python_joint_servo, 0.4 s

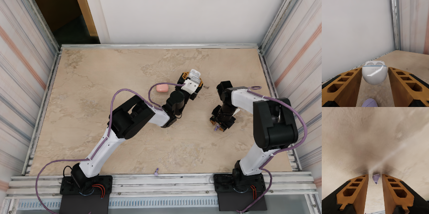R joints 8 98 52 -47 -5 52, 254 -256 14, -6 7 -100, -71 -70 -1, 26. L joints -51 142 81 67 -23 13, 443 -143 130, 88 -47 10, -44 -87 -22, 49. Camera -177 17 950, 49 -1 -87, -2 -100 1
right.servo_j([0.137, 1.706, 0.905, -0.817, -0.085, 0.914])
right.gripper.move(0.026)
left.servo_j([-0.892, 2.476, 1.411, 1.162, -0.400, 0.229])
left.gripper.move(0.049)

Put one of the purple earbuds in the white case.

right.servo_j([0.132, 1.705, 0.920, -0.826, -0.051, 0.903])
left.gripper.move(0.006)
